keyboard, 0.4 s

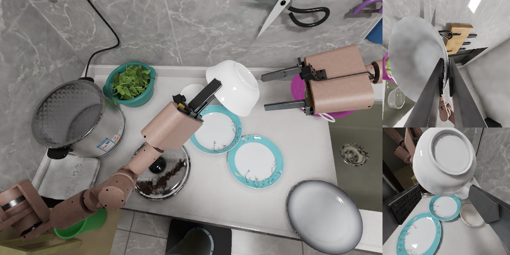R 142 416 274, -94 32 8, 9 0 100, 81. L 7 353 256, 75 -36 55, -26 -93 -25, 6. Camera 684, -13 91 41, 99 14 0

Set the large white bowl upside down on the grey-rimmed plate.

L> d23 f28 s20 i18 e2 j19 x6
